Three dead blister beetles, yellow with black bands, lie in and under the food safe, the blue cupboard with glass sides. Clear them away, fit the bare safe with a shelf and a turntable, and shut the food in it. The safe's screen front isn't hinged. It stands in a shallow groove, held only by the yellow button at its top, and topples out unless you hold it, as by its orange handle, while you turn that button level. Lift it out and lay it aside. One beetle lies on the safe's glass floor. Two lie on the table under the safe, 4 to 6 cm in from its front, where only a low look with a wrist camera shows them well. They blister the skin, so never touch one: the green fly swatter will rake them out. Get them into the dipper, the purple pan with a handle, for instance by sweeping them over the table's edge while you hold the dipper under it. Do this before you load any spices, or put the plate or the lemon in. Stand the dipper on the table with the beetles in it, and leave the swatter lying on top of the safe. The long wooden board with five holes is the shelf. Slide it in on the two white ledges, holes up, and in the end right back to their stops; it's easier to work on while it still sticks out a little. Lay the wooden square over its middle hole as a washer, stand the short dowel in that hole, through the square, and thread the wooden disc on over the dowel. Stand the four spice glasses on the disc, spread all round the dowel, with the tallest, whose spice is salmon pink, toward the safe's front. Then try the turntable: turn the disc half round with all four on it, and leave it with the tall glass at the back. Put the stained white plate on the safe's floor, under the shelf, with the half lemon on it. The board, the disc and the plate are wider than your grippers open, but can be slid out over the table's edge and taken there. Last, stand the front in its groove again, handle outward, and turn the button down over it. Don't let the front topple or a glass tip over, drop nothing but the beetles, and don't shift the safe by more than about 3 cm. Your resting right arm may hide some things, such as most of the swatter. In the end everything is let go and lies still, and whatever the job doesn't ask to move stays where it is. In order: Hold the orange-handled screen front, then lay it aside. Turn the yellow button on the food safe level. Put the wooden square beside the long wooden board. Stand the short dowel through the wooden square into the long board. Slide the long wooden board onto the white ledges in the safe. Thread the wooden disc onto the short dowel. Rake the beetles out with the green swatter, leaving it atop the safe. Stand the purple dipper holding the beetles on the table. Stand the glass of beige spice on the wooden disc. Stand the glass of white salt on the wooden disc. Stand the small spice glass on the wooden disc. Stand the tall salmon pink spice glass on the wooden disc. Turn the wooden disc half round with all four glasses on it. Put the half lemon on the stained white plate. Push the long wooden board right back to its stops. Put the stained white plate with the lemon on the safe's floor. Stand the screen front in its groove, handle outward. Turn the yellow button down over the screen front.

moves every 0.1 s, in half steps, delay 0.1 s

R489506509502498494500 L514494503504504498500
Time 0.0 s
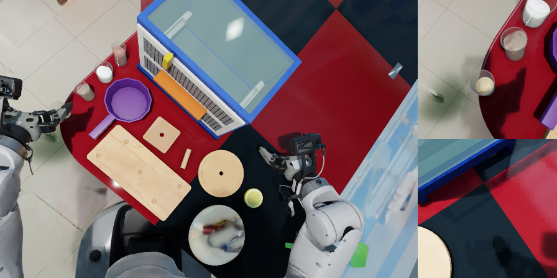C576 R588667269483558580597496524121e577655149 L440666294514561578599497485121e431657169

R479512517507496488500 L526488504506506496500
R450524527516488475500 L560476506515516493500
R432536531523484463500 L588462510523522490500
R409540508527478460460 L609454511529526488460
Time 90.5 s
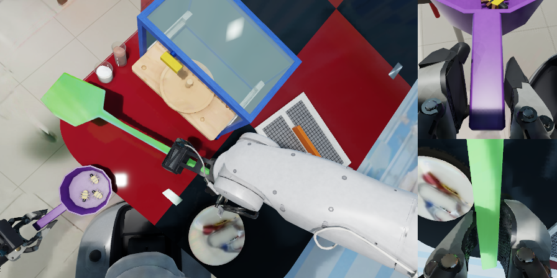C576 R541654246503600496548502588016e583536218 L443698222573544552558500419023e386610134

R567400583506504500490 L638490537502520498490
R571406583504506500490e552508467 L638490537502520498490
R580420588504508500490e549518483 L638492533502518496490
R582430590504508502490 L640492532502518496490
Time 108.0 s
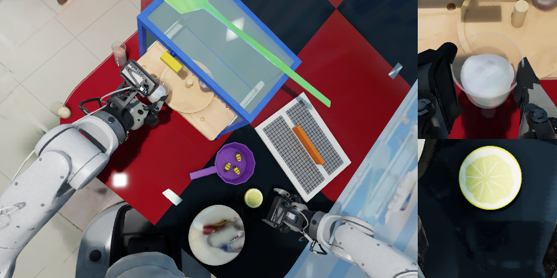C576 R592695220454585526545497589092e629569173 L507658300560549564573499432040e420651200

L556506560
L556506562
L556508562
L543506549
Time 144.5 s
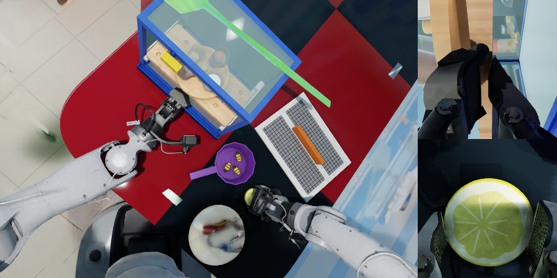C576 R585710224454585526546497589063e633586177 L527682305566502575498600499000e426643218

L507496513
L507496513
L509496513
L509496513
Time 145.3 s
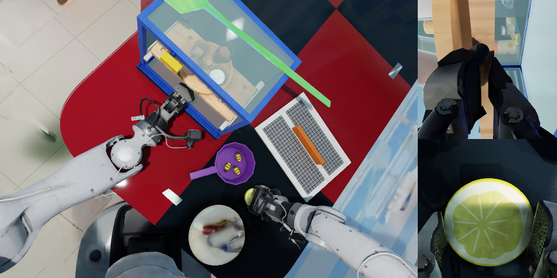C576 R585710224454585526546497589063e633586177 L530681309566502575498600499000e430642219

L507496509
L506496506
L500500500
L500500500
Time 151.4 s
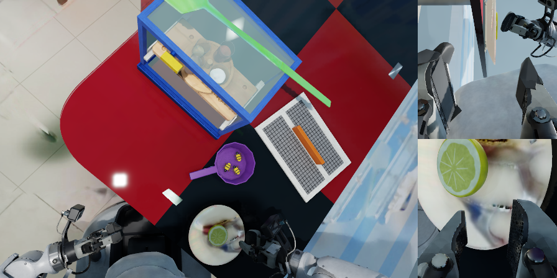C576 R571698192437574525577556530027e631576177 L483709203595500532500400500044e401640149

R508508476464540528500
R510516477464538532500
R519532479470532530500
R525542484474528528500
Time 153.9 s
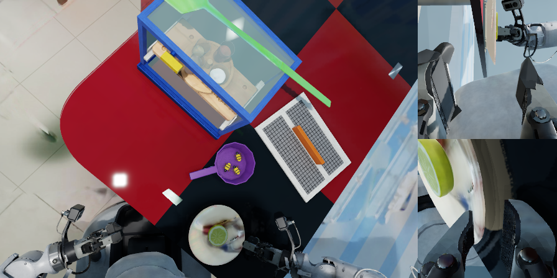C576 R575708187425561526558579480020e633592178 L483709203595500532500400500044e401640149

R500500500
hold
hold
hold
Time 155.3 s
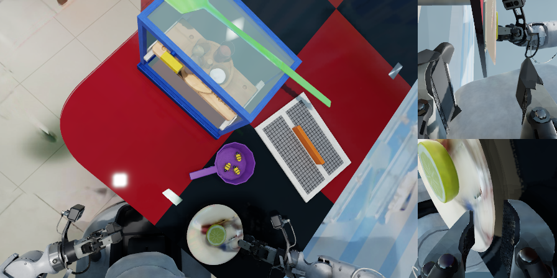C576 R570708189426562526558578479020e633592178 L483709203595500532500400500044e401640149

R453496517
R453496517
R453496517
R453498519
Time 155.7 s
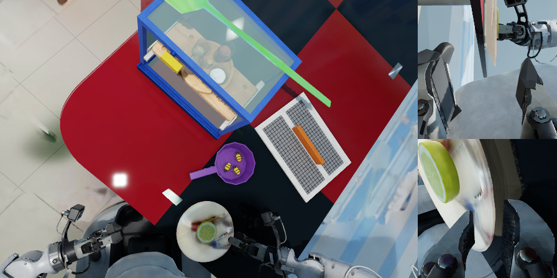C576 R562708192426562526559578479020e633594178 L483709203595500532500400500044e401640149

R451496517
R453496517
R453496517
R453496519
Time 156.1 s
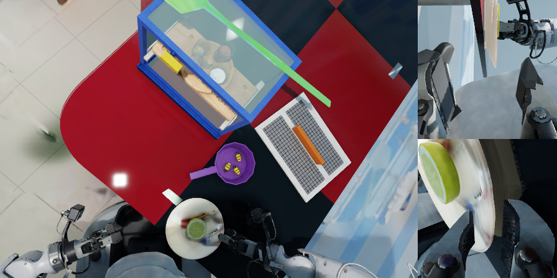C576 R554708194426562526559578479020e633597178 L483709203595500532500400500044e401640149

R455496517
R457496515
R469496510
R477496508
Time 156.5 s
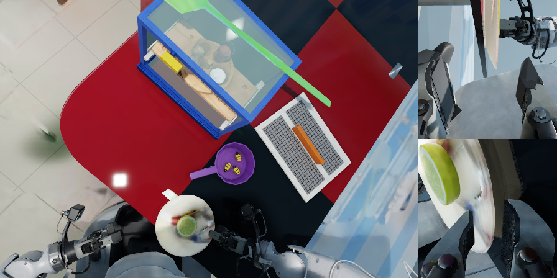C576 R546708197426562526558579480020e632600178 L483709203595500532500400500044e401640149

R488498505
R492498503
R496498502
R496498502
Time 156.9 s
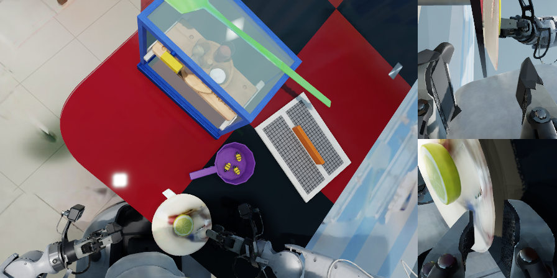C576 R544707198425561526558579480020e632601178 L483709203595500532500400500044e401640149

R496498502
R496498502
R496498502
R496498502
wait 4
R498500498502504500500
R494500496
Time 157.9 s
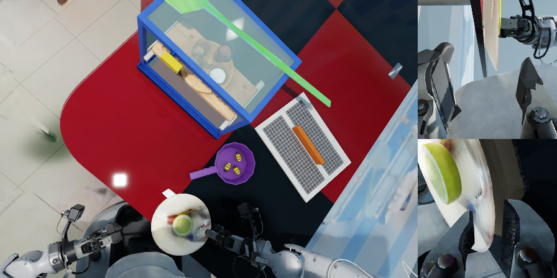C576 R544707199426561528558579480020e632602178 L483709203595500532500400500044e401640149

R478500497
R465500508
R457496515
R457496517
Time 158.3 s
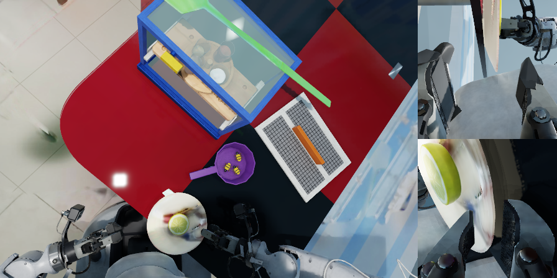C576 R540707199426561528558579479020e632604178 L483709203595500532500400500044e401640149

R457498515
R459498517
R461498515
R463498516
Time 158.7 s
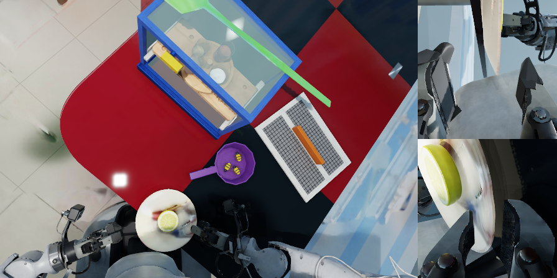C576 R532707202426561528558579479020e631609179 L483709203595500532500400500044e401640149

R473498510
R481496507
R492500501
hold
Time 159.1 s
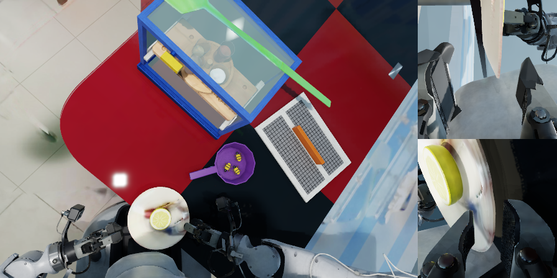C576 R527707204426561528557579479020e630612179 L483709203595500532500400500044e401640149

hold
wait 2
R518496501
R532490500
R569480511504498494500 L514504505
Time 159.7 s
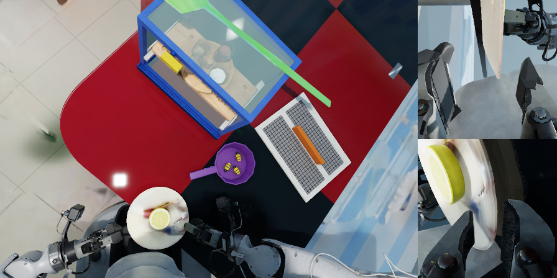C576 R528706204425560528557580480020e630610179 L483709203595500532500400500044e401640149

R595470520509496489500 L529508512
R622466540517494479500 L549506519
R627464553522490475500 L559504522e546526495
R630464559526488472524 L553500518e545522493
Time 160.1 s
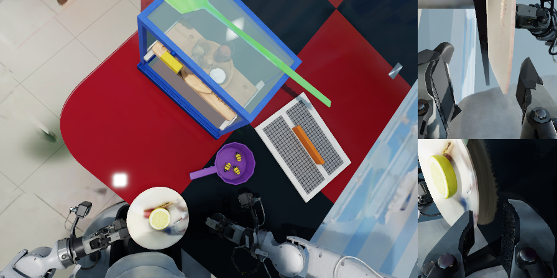C576 R546700209429564531564576488020e633595178 L490711206595500531500400500044e405643149

R630464561528486472524 L541500517
R632468561528486470516 L520500507502500500460
R632470563530486468500 L506498504502500500460
R630472567532484468500 L500500502500502500469
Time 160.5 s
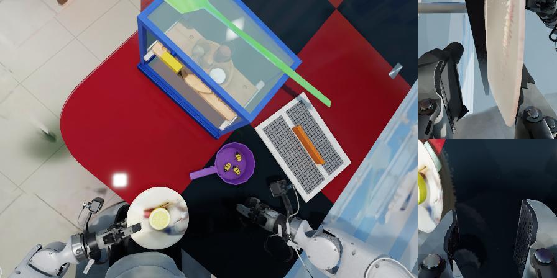C576 R571694221439570537577564508044e632578177 L497711208595499532500400499022e410646148

R632476569532484468500 L500500502500502500489
R629484573534484468500
R627488575536482468500 Le509500493
R623494579536482472500 Le509500491
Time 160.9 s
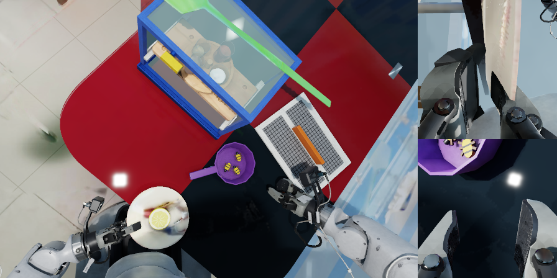C576 R599690237450571549586538534044e631574176 L497711208595499531499400499004e411646148

R619500582534482474500e509538513
R617504582534484476500e509552517
R615506580532484478500
R607510573527486480500
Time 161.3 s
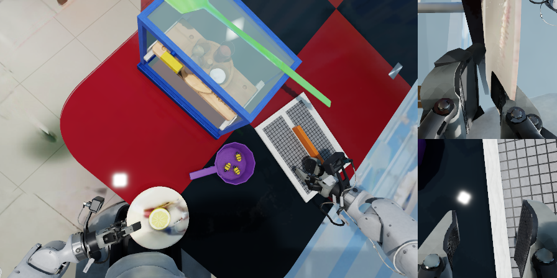C576 R623690253454567559585513551044e632582178 L497711208595499531499400499004e412646148

R599506575525488484500
R568504555519492489500
R545502539513498493500
R519504515506498496500
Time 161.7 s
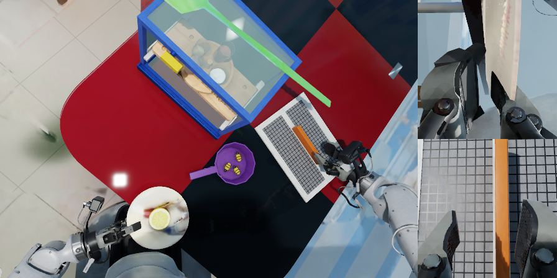C576 R637691264456563564582499557044e633594180 L497711208595499531499400499004e412646148

R508500507
hold
hold
hold
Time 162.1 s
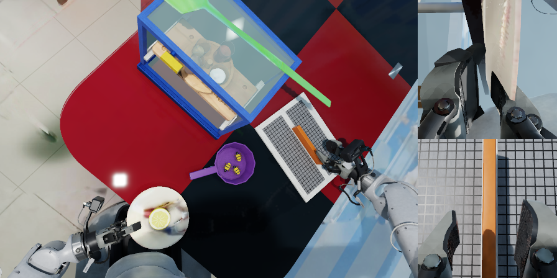C576 R639691266456561565582497558044e633596181 L497711208595499531499400499004e411646147

L498492500
L498480500
L493452512
L492428524
L487416537
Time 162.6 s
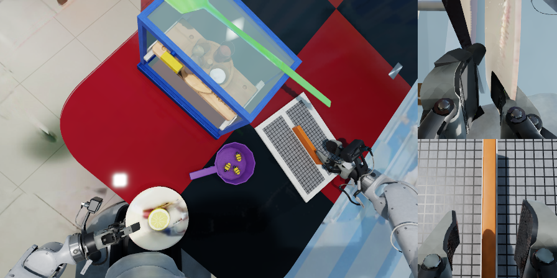C576 R639691266456562565582497558044e633596181 L496706209595501531501400501004e409643146

L487416543e473476486
L495432568504492498497e494494496
L504446588504484498497
L513464603502480498497
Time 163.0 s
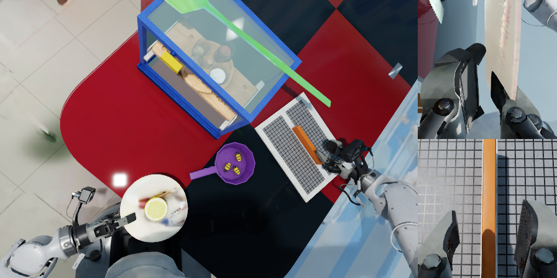C576 R639691266456562565582497558044e633596181 L494693222593502536502400501004e406641145

L518474614504478498497
L520480616504478498497
L520482614504478498497
L520482618504476498497
